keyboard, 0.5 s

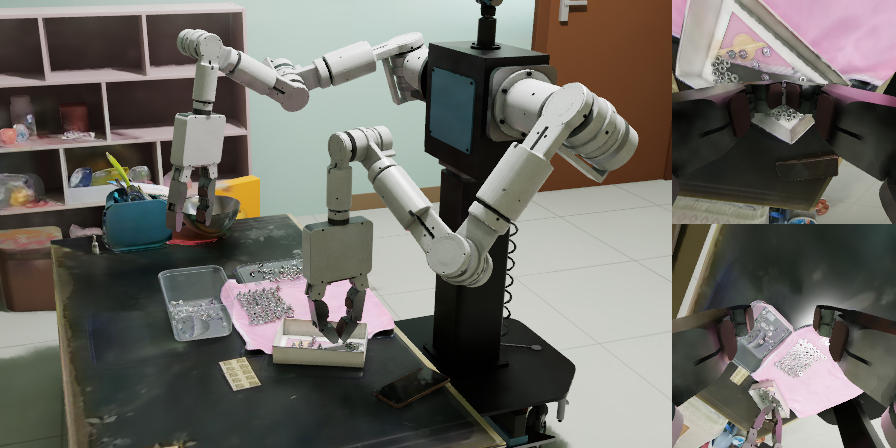R -377 692 1901, -15 98 -11, 51 17 84, 101. L 1 861 1595, -2 100 -1, 89 3 45, 15. Camera 887, 0 34 94, 100 0 0

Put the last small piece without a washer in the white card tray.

L> d2 f13 w1 l1 x1
